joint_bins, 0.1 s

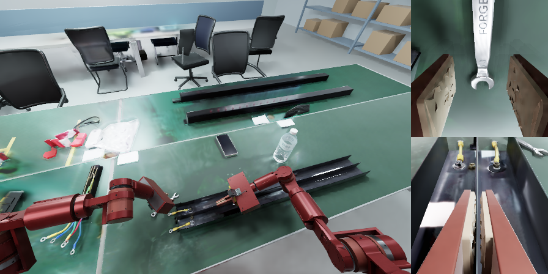R joints 151 -88 -99 -23 71 96 -113, 465 -67 45, -27 88 -40, 96 29 0, 2. L joints 26 73 -8 -95 -41 69 146, 486 149 33, 28 -27 -92, 70 72 0, 30. Base. Camera 177 -3 716, 70 0 -71, 1 -100 1

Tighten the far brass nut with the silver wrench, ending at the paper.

128 128 128 128 128 128 128 0 128 128 128 128 128 127 128 97 128 128 128
